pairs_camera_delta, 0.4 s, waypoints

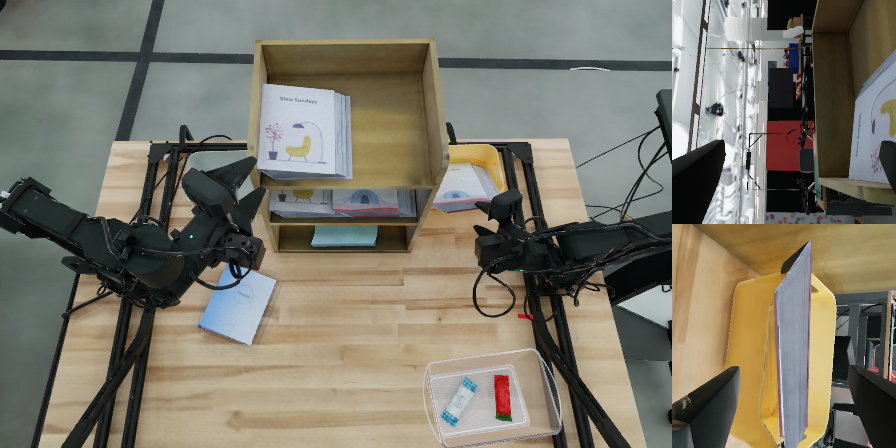R 310 -15 986, -46 -47 76, -12 -81 -57, 56. L -118 -64 655, 57 -75 34, 1 41 91, 79. Camera 1029, -1 -41 -91

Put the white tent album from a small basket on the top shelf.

R: position x=+0 y=+0 z=+0 rotation rx=+0.0 ry=+0.0 rz=+0.1 grip=-1 | L: position x=-6 y=+3 z=-8 rotation rx=-0.5 ry=-0.2 rz=-0.4 grip=+1
